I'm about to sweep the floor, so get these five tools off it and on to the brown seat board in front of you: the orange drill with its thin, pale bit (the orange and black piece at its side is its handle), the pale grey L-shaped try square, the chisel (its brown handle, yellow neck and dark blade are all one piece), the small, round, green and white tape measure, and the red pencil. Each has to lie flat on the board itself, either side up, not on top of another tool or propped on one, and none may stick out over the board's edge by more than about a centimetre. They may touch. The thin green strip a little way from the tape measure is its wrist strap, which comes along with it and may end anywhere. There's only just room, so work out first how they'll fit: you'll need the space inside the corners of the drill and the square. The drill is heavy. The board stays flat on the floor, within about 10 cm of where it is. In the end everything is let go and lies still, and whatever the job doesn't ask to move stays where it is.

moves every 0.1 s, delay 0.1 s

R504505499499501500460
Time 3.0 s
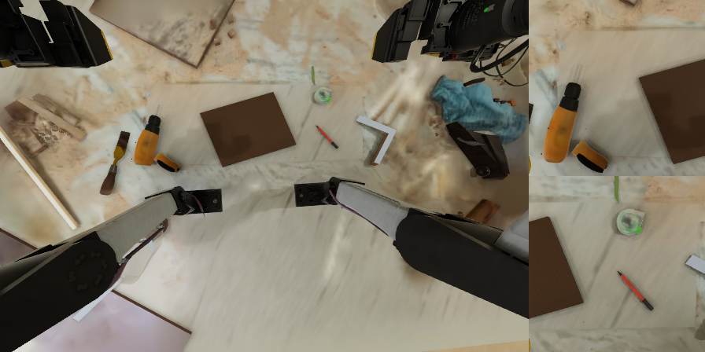C587 R565567308496590543600501506095 L425564300497587548600500505094

R508510498498502499460
R520524495496505498476
R530534493495508496500
R542544491494510495500
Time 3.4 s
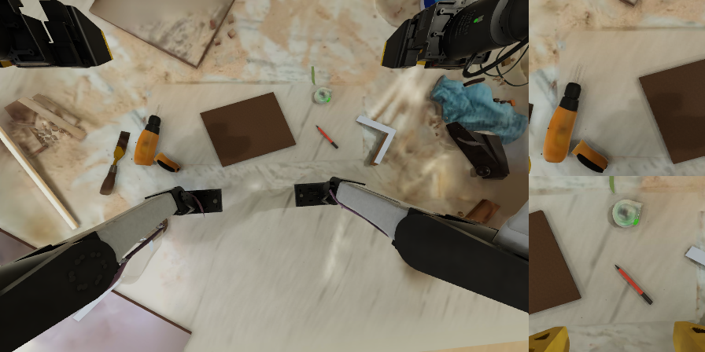C587 R568573306498592539600501502053 L425564300497587548600500505094

R549549491495511493500
R554553492495511493500
R555554493494511492500
R556553495494510492500
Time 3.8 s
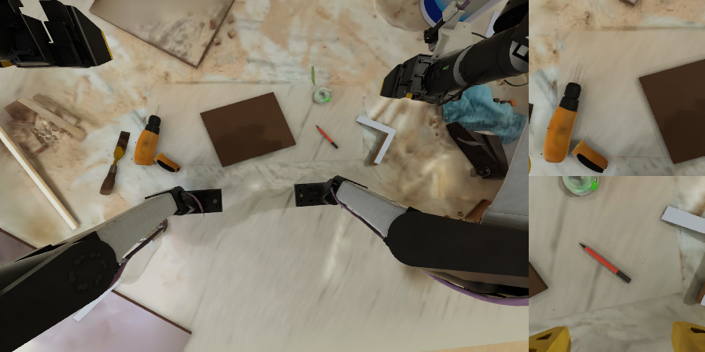C587 R583591300506596527599498487052 L425564300497587548600500505094

R557556497493510492500
R558560496492510493500
R558560495492510493500
R559559494492511493500
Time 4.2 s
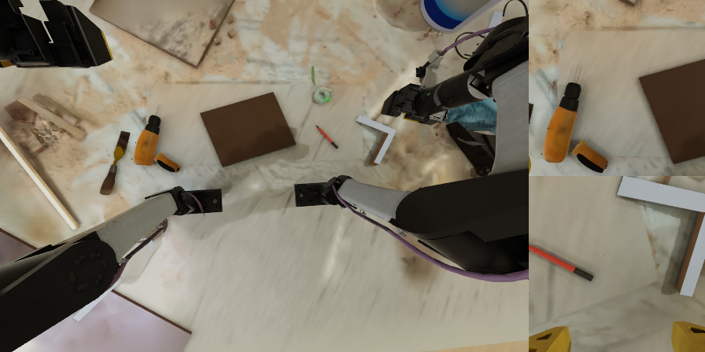C587 R600611296512598515596492473052 L425564300497587548600500505094

R559559493491511493500
R559560492491511494500
R558561491490511495500
R552555491491510495500
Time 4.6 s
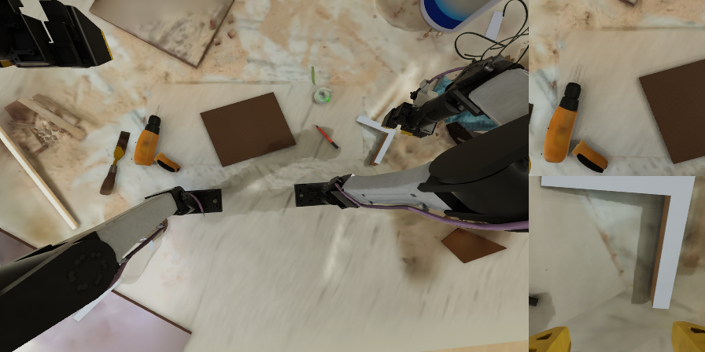C587 R617631292515599501591486461052 L425564300497587548600500505094

R548546494492509495500
R539529499496506494500
R530518501498504494500
R517508500499502496500
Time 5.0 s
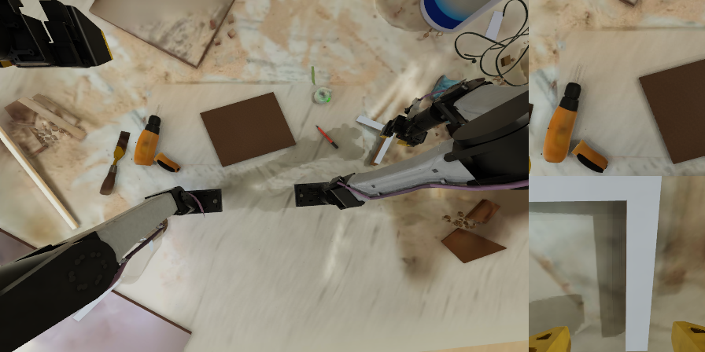C587 R629647289517598490587481454052 L425564300497587548600500505094

R509504500
R506501500
R504501499
R503502499
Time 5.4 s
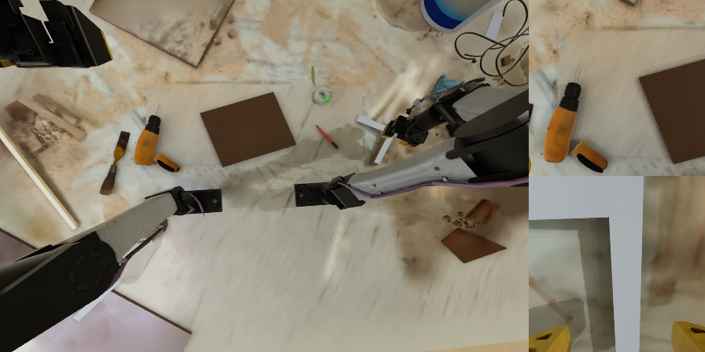C587 R632648290519598491586479453052 L425564300497587548600500505094

R503502498
R502502498
R501501498
hold
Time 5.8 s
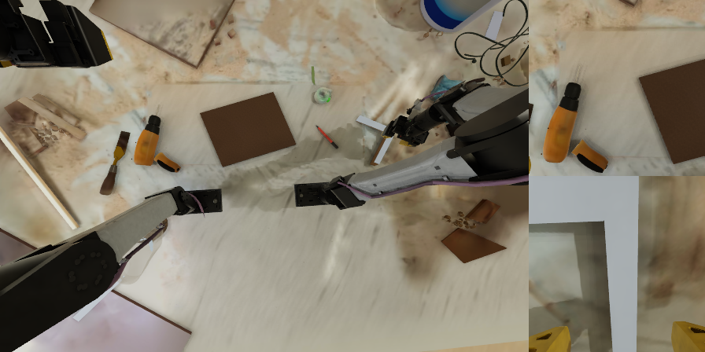C587 R632649290519598490586478453052 L425564300497587548600500505094

hold
hold
R502514496
R504525494
R506532493
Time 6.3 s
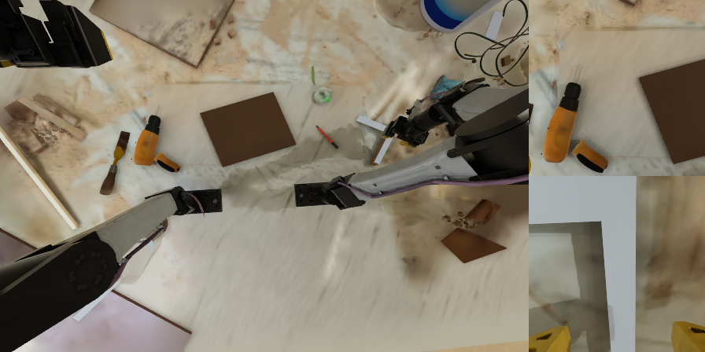C587 R633650289519598489585478453052 L425564300497587548600500505094

R504524495
R502520498
R502517500
R502519499
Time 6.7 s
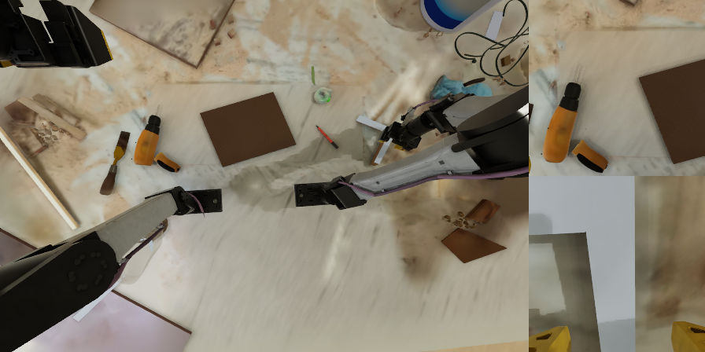C587 R635658287519598489585478452052 L425564300497587548600500505094

R500518497
R499515497
R498513497
R498512498
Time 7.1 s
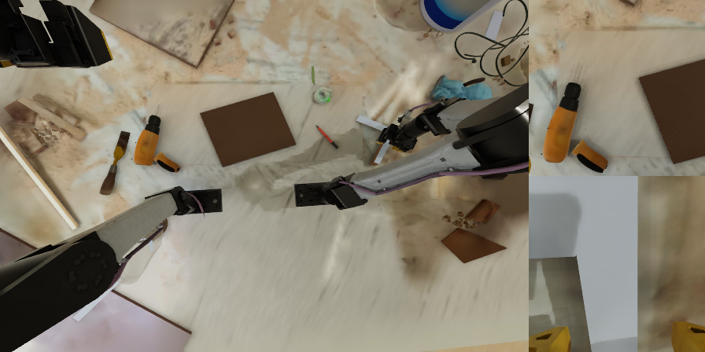C587 R636662287519597489585478452052 L425564300497587548600500505094

R497513497
R497513497
R496510497
R496507497
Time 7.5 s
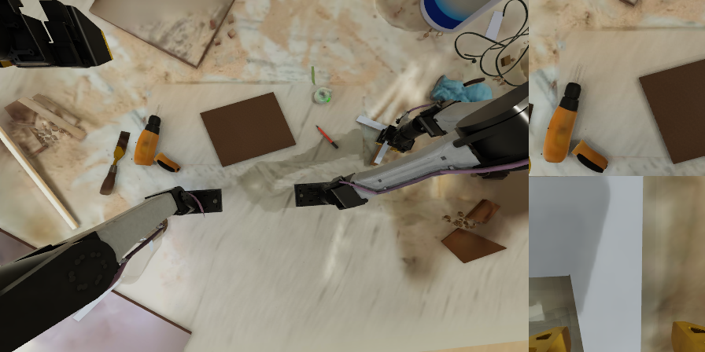C587 R637665287520597489585478452052 L425564300497587548600500505094

R496504497
R495504497
R495504497
R494504497
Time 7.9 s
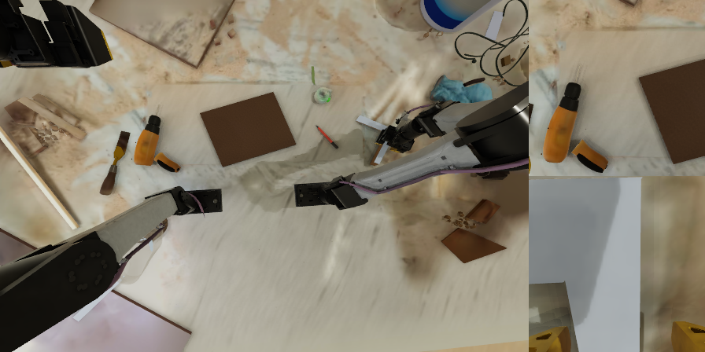C587 R637665287520597489585477452052 L425564300497587548600500505094

R495503498
R497502500
hold
hold
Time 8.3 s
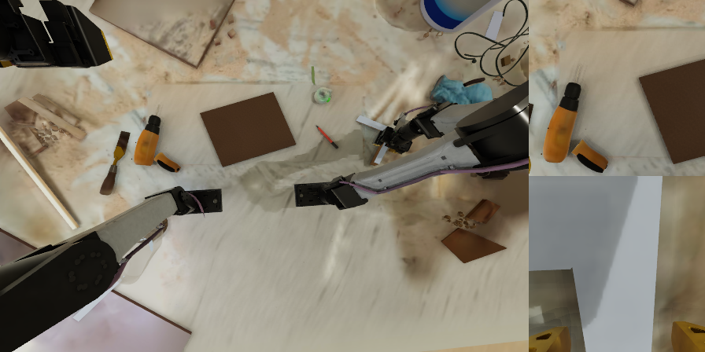C587 R636666286519597489585478453052 L425564300497587548600500505094

hold
hold
R499500500500501501460 L499503500499500500492
R499500500500501500460 L497505499499501500492
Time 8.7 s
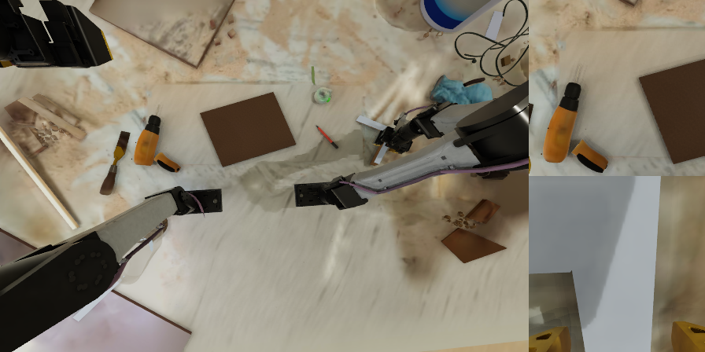C587 R636666286520597489585478453043 L425564300497587548600500505093

R499500500500501500467 L494513498498501500495
R499500500500501500480 L490519497497502500500
R500500499499501500480 L485527497496503500500
R500500499499501500480 L483530497497505500500
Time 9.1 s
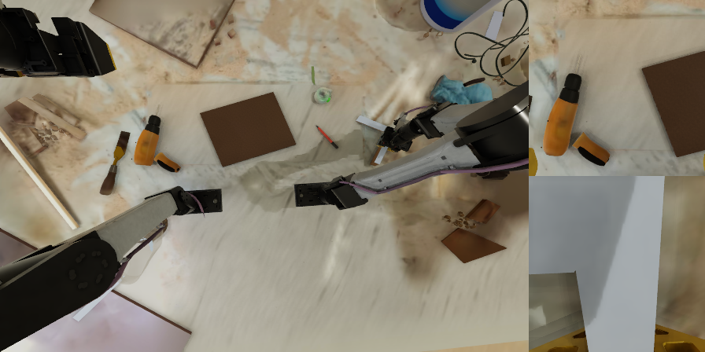C587 R636666286519598489585478453021 L423570299497590543600500506087

R502487501501501499490 L481537496496506500500
R505474503502501497490 L479540496496508501500
R494465507502502497490 L478542497496509501500
R484457512502504497490 L477543499496509501500
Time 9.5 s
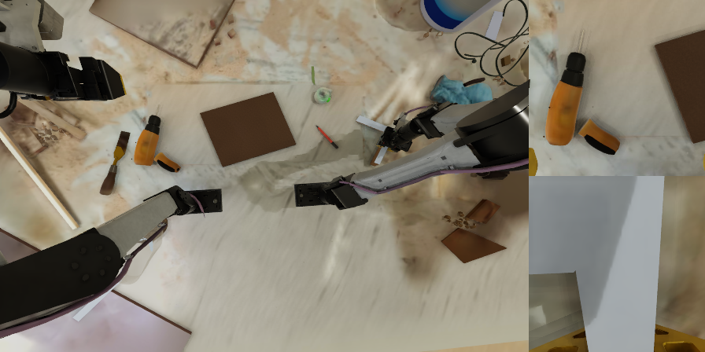C587 R635666286518598489586479453021 L416584296499594534600500503087

R461455521503508496490 L476545500495509501500
R442459528503511497490 L476547500495509501500
R424471526502515498490 L475548500494509501500
R416481521500519500490 L474548499494509501500
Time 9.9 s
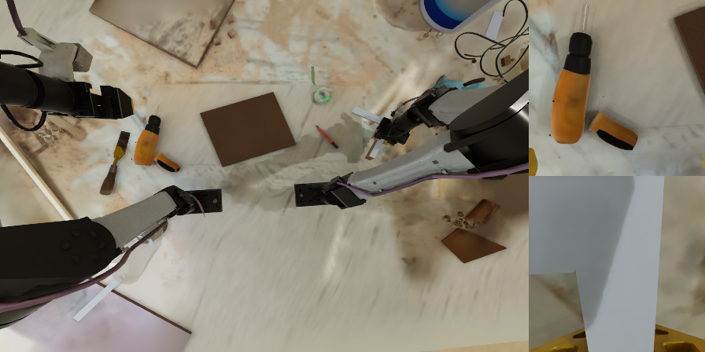C587 R621657293518598489584479450021 L409600293501597526600499497087

R416485514500522499490 L473549498494509502500
R417485512500524498490 L472549496494508503500
R418483509502526498490 L472549495493508503500
R417482507503526497490 L471549496493508503500
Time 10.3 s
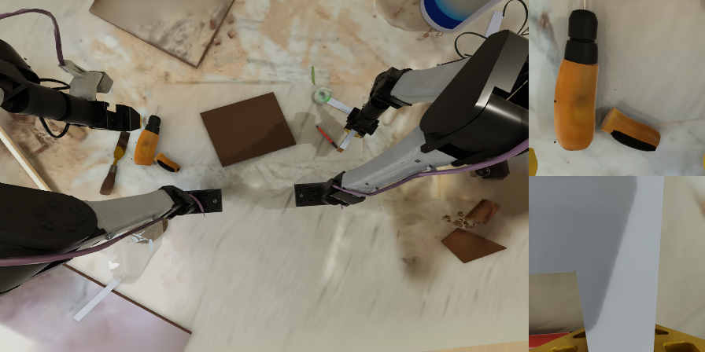C587 R591655298515597483578478442021 L401616291503598517600498491087

R415483500503527498490 L471551495492508503500
R414485494502527498490 L471551493492507504500
R414487487502528499490 L474548493493507504500
R415488482502528499490 L475544493493506504500
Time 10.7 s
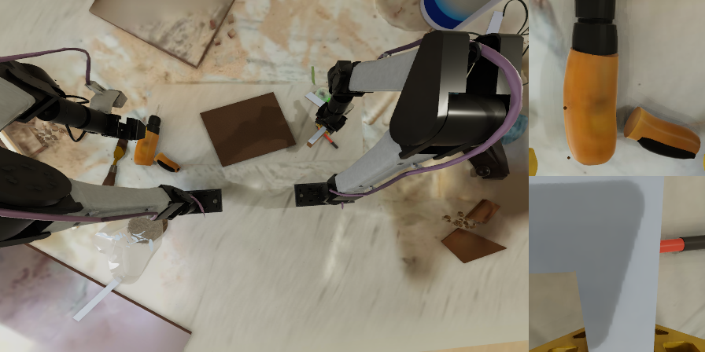C587 R562654300514597482568477430021 L393633290503600508599499485087

R415489477501528499490 L479537495494505503500
R416490474501527499490 L482531495495504502500
R424491475500526500490 L488522495496503502500
R430493478500525500490 L491515496497503501500
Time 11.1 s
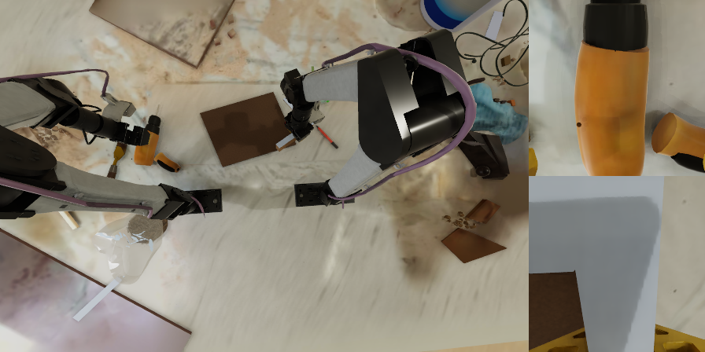C587 R533654293511598481555478420021 L387645288500600502598500480087

R450495484499522499490 L495508496
R467497488499518498490 L499506496
R485496494499513498490 L500504495
R494494499499509498490 L501503495
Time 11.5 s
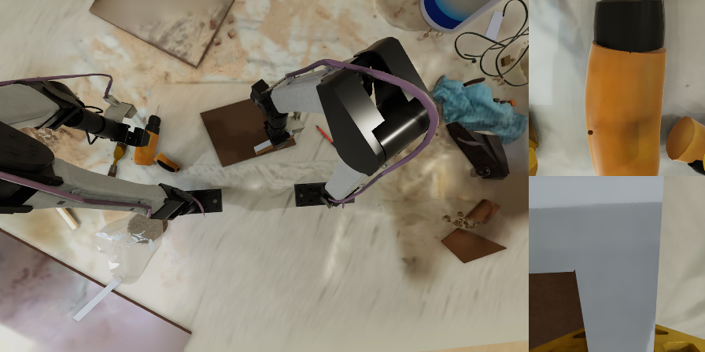C587 R516654287508598480542479412021 L385647289498600502598502478087

R498493501500505499490 L501503495
R498493502500503499490 L502503494
R499493501 L502503495
R499493501 L502502496
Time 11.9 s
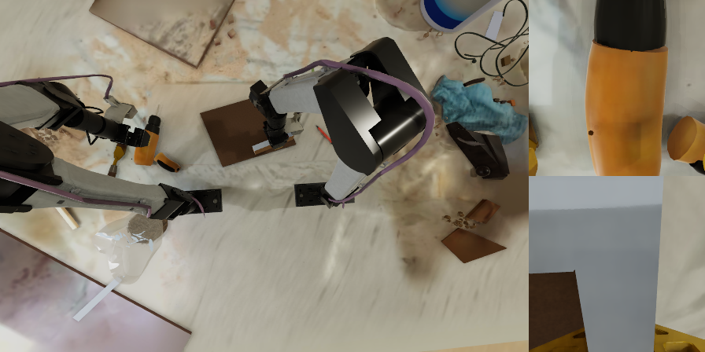C587 R516654287507598479537478410021 L385648288498600501598502478087

R500494501 L502501497
R501495500 L501500498
R501496499
R500497500
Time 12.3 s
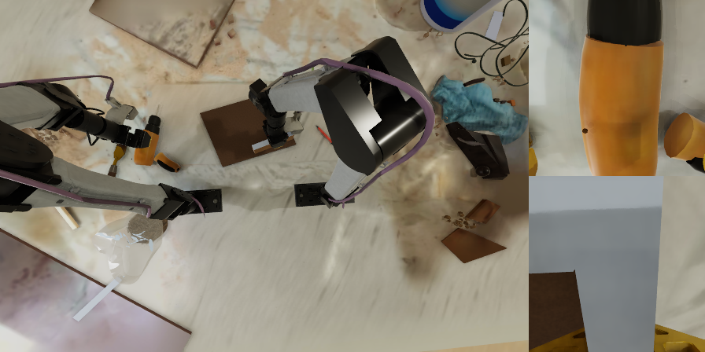C587 R516654287508597479536477410021 L386648287500600500598500478087

R500497501
R499498502
R499498502
R499498502
R499498502
R499498502
R499498502
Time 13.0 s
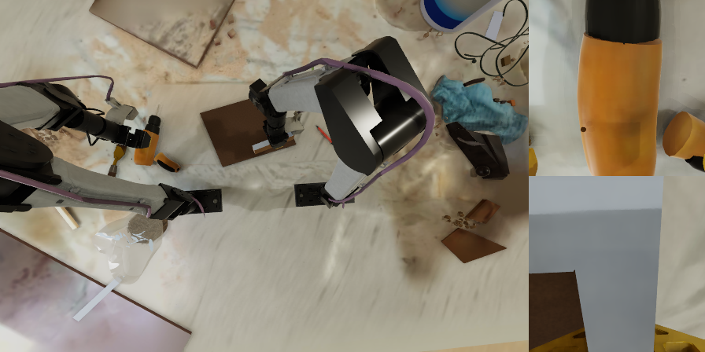C587 R516653287508597478536477410021 L386648287500600500598500478087

hold
hold
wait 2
R501508500 L500514501
R501514500 L500525501
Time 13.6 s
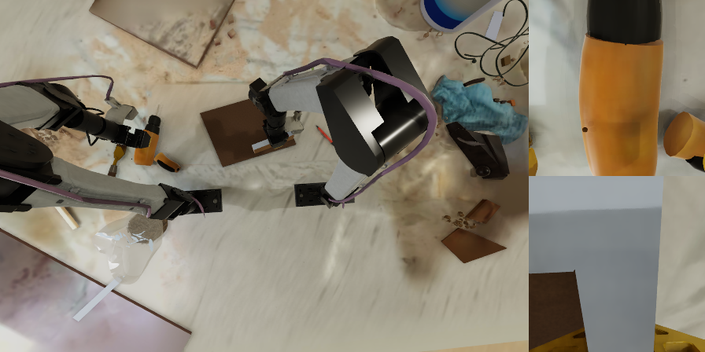C587 R516653287508597479536478409021 L386648287500600500598500478087

R501519501 L500533501
R502519499 L501525500
R504521496 L501520500
R505521495 L500517501
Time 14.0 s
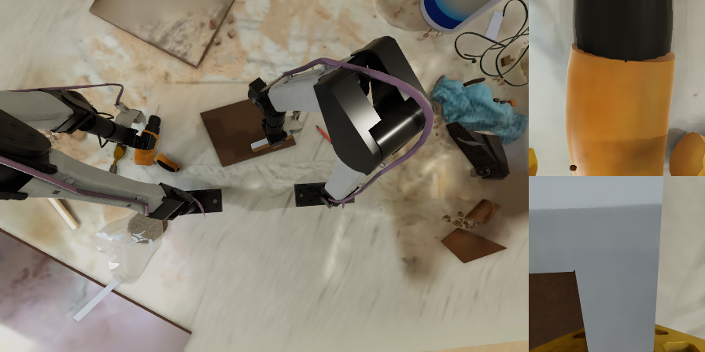C587 R514654289506598481536480409021 L386656287501600498598499478087

R505521494497499498490 L501518500
R505521494497499498490 L502518499
R505519494498499498490 L502515499
R505518494 L502513499
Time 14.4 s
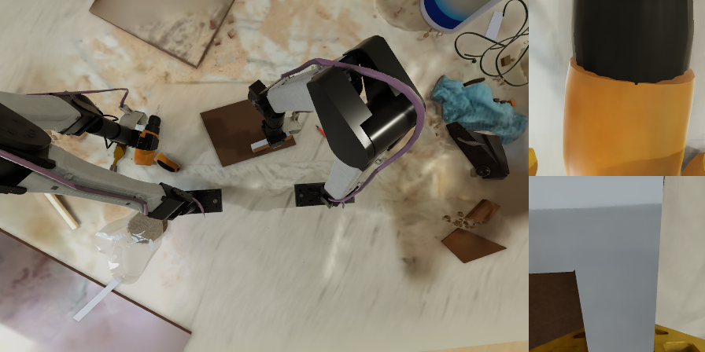C587 R514657289506598481536480409021 L385661288500600499598500478087

R506517493 L503513498
R506518493497500498490 L504513497
R507518493497500498490 L504513497
R506516493497500498490 L504509497
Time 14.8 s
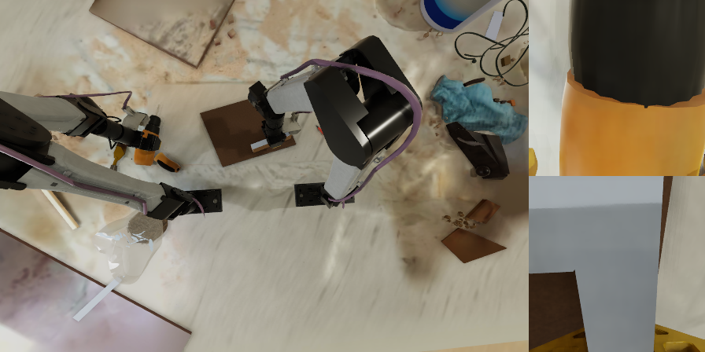C587 R514658289506598481536480409021 L385664288500600500598500478087

R506514493497499498490 L503506498
R506513493497499498490 L504504497
R506513493497499498490 L504504497
R506513493497499498490 L504504497
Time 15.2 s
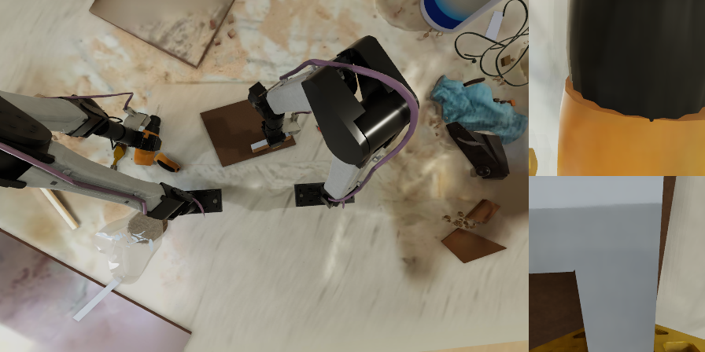C587 R514659289506598481536480409021 L385665288499600500598501478087

R505510493 L505504496
R504506495 L504503497
R501502499 L503502498
hold
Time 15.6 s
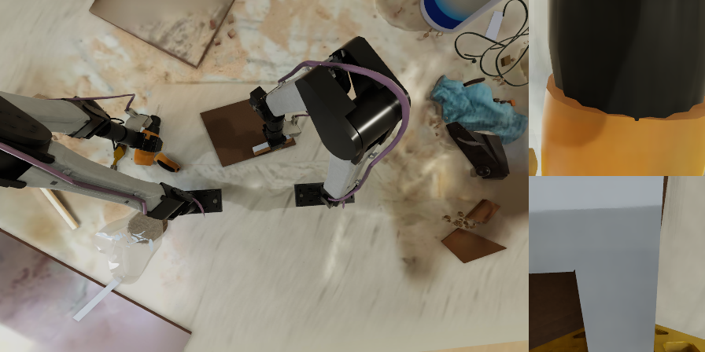C587 R516662287508597479537477410021 L386665287500600500598500478087

hold
hold
hold
R500500500500501500518 L501500500500500500460
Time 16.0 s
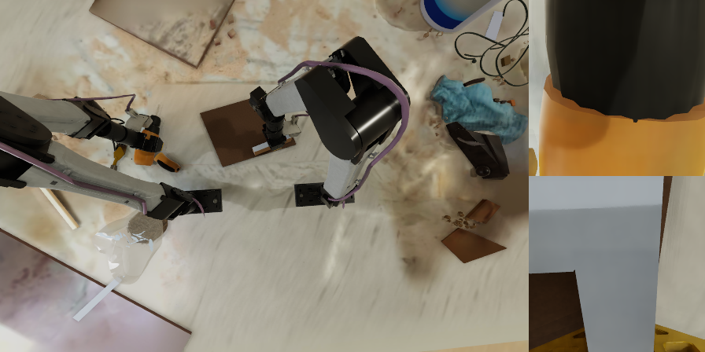C587 R516662287508597479537477410021 L386666287500600500598500478087

R500500500500501500518 L500500500500500500460
R500500500500501500515 L500500500500500500460
L500500500500499500460
L500500500500500500460
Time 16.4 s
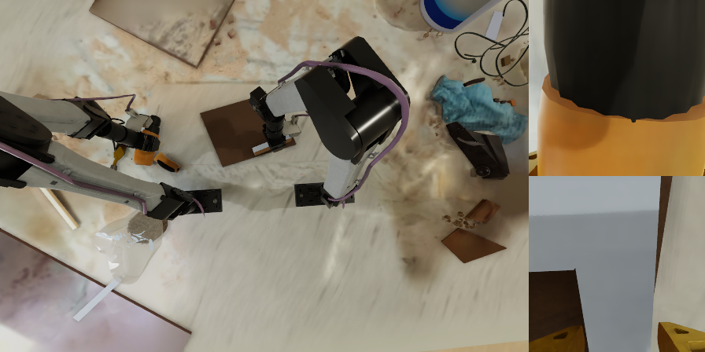C587 R516662287508597479537477410038 L386666287500600500598500478063

L500500500500500500460
R498489503501500501500 L497490503502500501490
R496479507503500502500 L494480506503500503490
R496465511503498502500 L495469506503500503490
R495454516504497503500 L496458506503500503490
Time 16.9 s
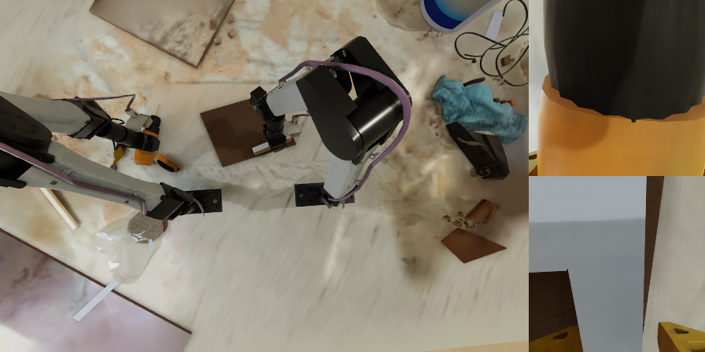C587 R516661287508597478537477410038 L386666287500600500598500478063

R505452524504485502500 L502450508503502503490
R517457527504474501500 L508443512504504503490
R532468530503460499500 L522444521505509503490
R539477533503450498500 L537449528505513503490
